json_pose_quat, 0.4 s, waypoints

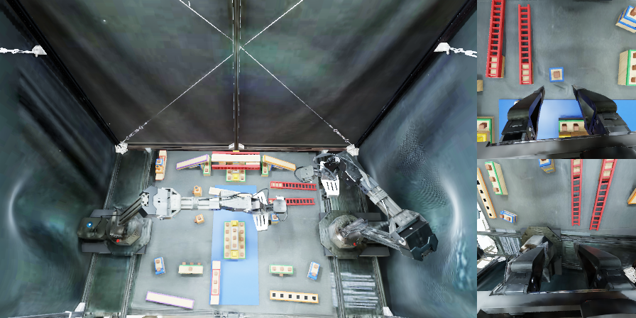R 125 -348 204, -23 8 -97, 97 -3 -23, 46. L 58 -142 88, 3 -47 -88, -100 -7 0, 53. Camera -248 -11 1233, 45 0 -89, 1 -100 1
{"right": {"position": [0.125, -0.348, 0.204], "rotation": [0.108, -0.715, -0.689, 0.054], "gripper": 0.046}, "left": {"position": [0.058, -0.142, 0.088], "rotation": [0.167, 0.710, -0.660, 0.180], "gripper": 0.053}}

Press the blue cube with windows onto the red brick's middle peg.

{"right": {"rotation": [0.108, -0.715, -0.689, 0.055]}, "left": {"position": [0.058, -0.148, 0.096], "rotation": [0.175, 0.709, -0.657, 0.189], "gripper": 0.054}}
